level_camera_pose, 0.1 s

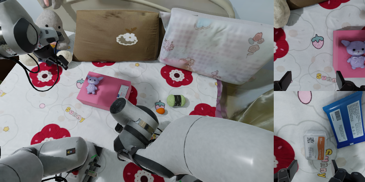R 48 775 67, 33 92 -22, 45 5 89, 71. L -414 602 402, -1 100 -1, 96 1 -28, 89. Camera 867, 0 92 40, 100 0 0
R512694267533592478545505589071 L397651351499600499596501472089

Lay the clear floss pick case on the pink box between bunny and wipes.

R513698266533592478545506589072 L397651351499600499596501471090
